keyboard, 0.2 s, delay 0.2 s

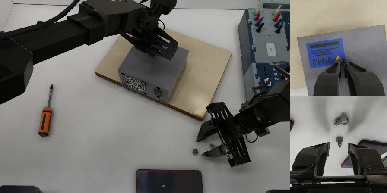R 130 634 171, -48 87 -13, 24 -1 -97, 33. L 2 543 406, 19 94 28, 81 1 -59, 3. Camera 677, -3 89 45, 100 4 0

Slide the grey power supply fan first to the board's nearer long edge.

R> x1 L> f3 z19
